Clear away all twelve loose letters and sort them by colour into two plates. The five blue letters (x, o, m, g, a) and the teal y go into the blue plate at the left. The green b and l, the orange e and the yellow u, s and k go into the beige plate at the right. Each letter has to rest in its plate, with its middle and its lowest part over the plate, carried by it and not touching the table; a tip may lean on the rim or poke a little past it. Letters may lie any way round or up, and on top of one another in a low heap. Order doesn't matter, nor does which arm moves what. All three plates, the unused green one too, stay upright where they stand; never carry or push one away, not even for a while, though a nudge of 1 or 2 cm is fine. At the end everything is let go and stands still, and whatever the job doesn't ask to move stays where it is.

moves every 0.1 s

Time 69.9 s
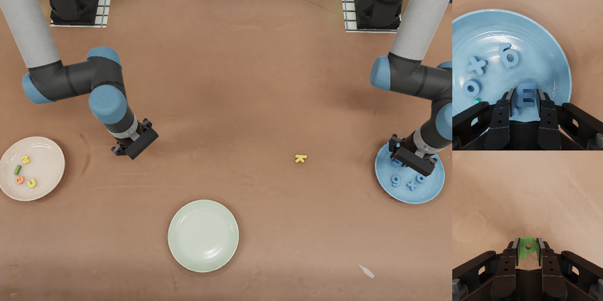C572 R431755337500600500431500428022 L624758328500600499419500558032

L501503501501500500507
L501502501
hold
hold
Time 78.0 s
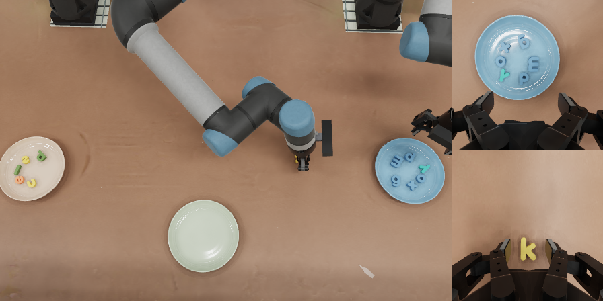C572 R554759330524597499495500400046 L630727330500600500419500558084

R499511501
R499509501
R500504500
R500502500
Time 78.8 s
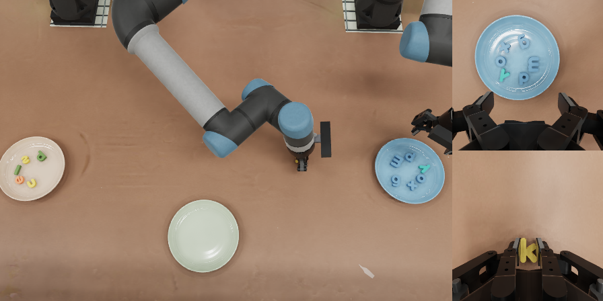C572 R554762330524597499495500400020 L630727330500600500419500558084

R500497500500500500480
R500494500500500500480
R500486500500500500480
R500478500
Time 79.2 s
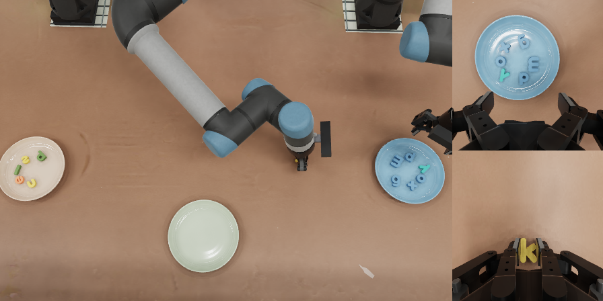C572 R553761330524597500495501400020 L630727330500600500419500558084

R501476499
R501479499
R502485498
R501489499
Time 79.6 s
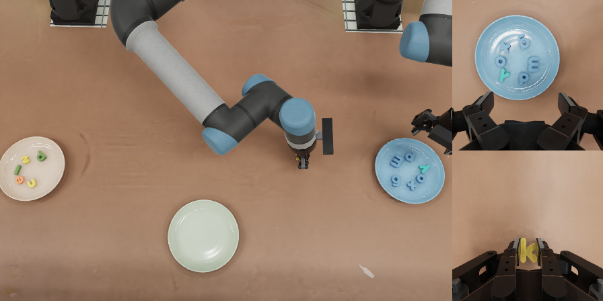C572 R553756330524597500495501400020 L630727330500600500419500558084

R501492499
R501494499
R501493499
R501494499
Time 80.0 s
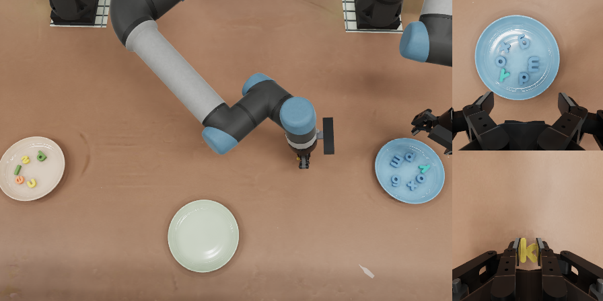C572 R554755330524597499495501400020 L630727330500600500419500558084

R500497500
R501497500
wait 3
R498493499
R497487499
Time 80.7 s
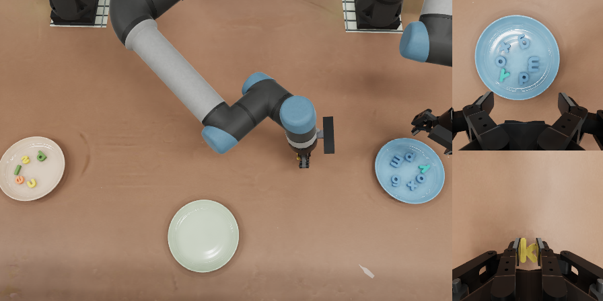C572 R554754330524597499495500400020 L630727330500600500419500558084

R483480499
R469477498
R446479496
R433483493
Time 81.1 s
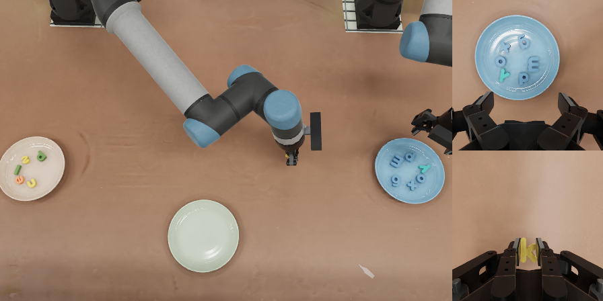C572 R541746330524597499495500400020 L630727330500600500419500558084

R423491493
R422495492
R421499493
R420499493
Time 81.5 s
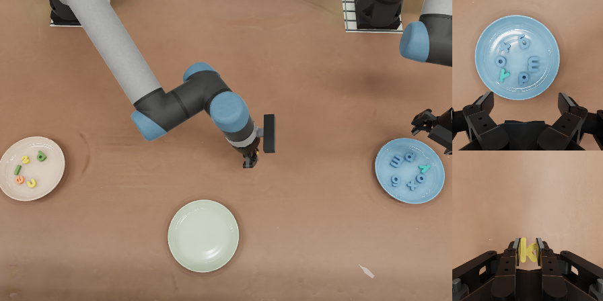C572 R512745327524597499495500400020 L630727330500600500419500558084

R421499493
R421501494
R421500494
R420501494
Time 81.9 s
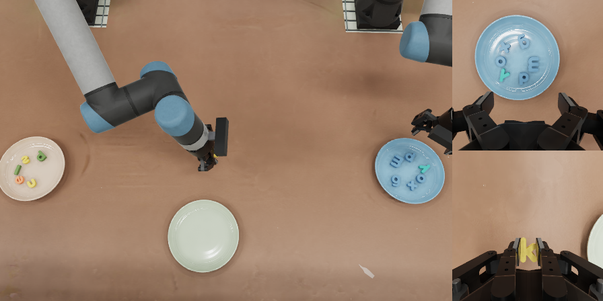C572 R484744325524597499495500400020 L630727330500600500419500558084

R421501494
R421501494
R421501494
R420500494
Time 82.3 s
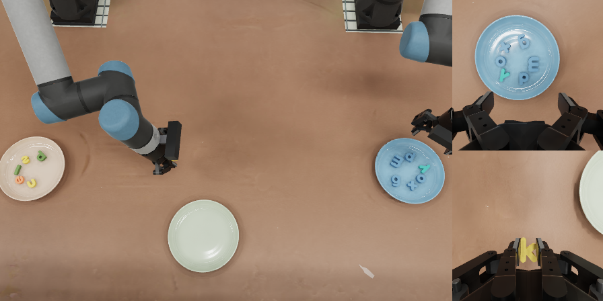C572 R455744323524597499495500400020 L630727330500600500419500558084

R421501494
R421501495
R421501495
R421501495
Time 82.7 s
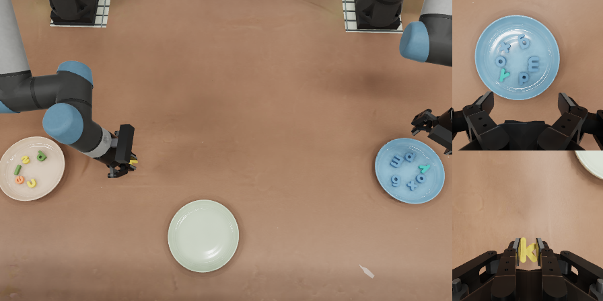C572 R426744321524597499495500400020 L630727330500600500419500558084

R421501494
R421501495
R420501495
R421501496
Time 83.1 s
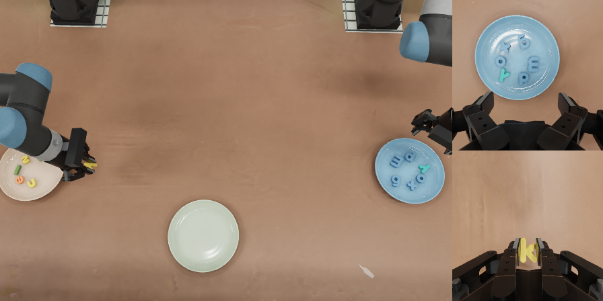C572 R397744318524597499495500400020 L630727330500600500419500558084

R421503495
R422505496
R429515496
R438523497
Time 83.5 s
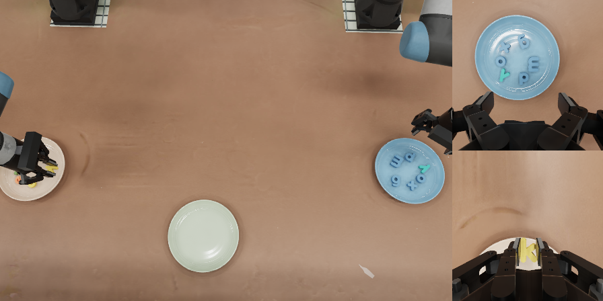C572 R370746316524597499495500400020 L630727330500600500419500558084

R458530498
R473530499
R488527500
R493523501
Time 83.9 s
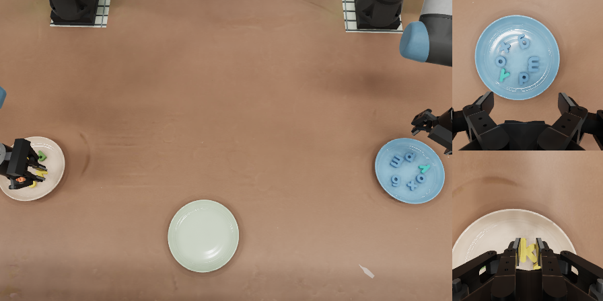C572 R361755316524597498495500400020 L630727330500600500419500558084

R497516501
R498513502
R499509502
R499507502
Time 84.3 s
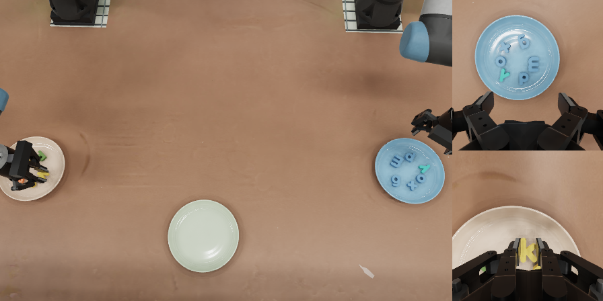C572 R361758315524597498495500400020 L630727330500600500419500558084

R499505502501500500514
R499504502501500500512
R500504502501500500512
R500503501500500500506
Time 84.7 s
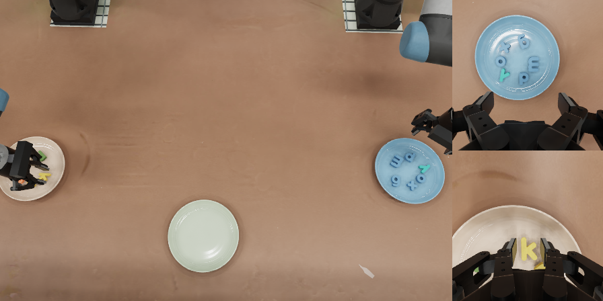C572 R360758316524597499495500400032 L630727330500600500419500558084

R500502501
hold
hold
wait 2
R500494500
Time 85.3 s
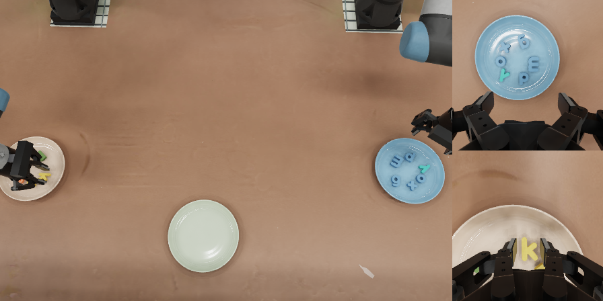C572 R360759316524597499495500400032 L630727330500600500419500558084

R500487500
R498469502500500502500
R496454503500500505500
R490437512500500509540
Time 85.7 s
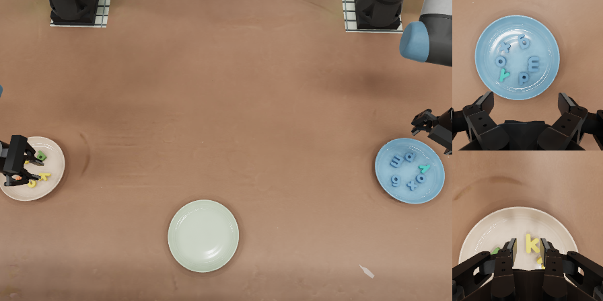C572 R360751317522598500495501400032 L630727330500600500419500558084

R485430520500500512540
R479440529499500513540
R478455533499500513540
R482476527500500510527
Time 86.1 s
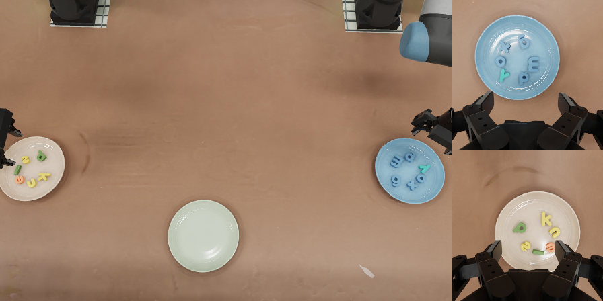C572 R353730328505600500495501400076 L630727330500600500419500558084

R487484519500500508515
R494493508500500504500
R498495504
R500497500
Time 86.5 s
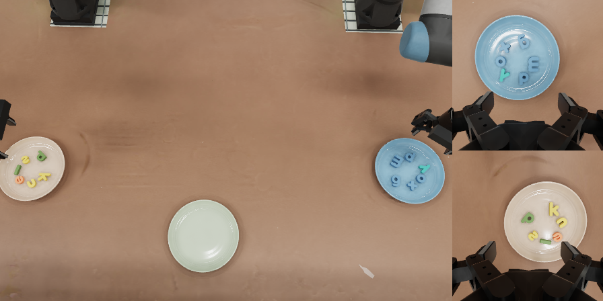C572 R350728332500600501495501400084 L630727330500600500419500558084

R500497500
R500497500
R500498500
hold
hold
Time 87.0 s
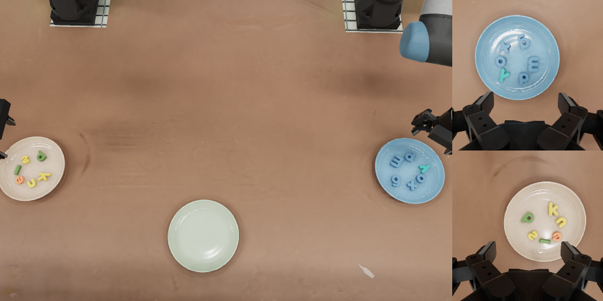C572 R350727332500600501495501400084 L630727330500600500419500558084

hold
hold
hold
hold
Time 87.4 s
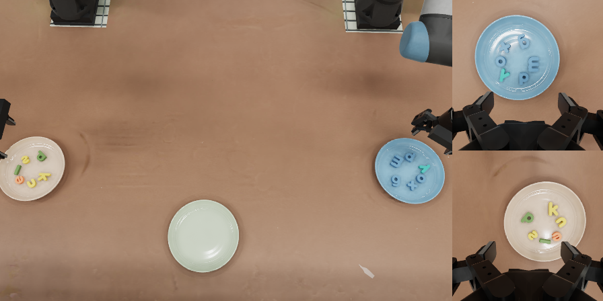C572 R350727332500600500495500400084 L630727330500600500419500558084

hold
hold
hold
hold
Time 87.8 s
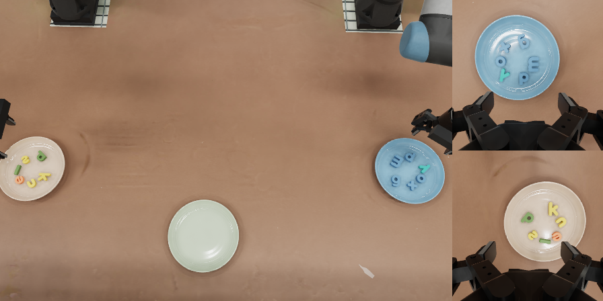C572 R350727332500600500495500400084 L630727330500600500419500558084

hold
hold
hold
hold
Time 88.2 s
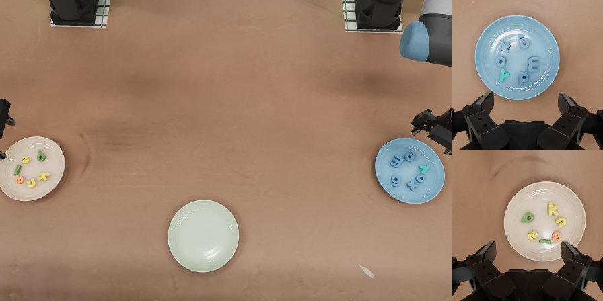C572 R350727332500600500495500400084 L630727330500600500419500558084

done
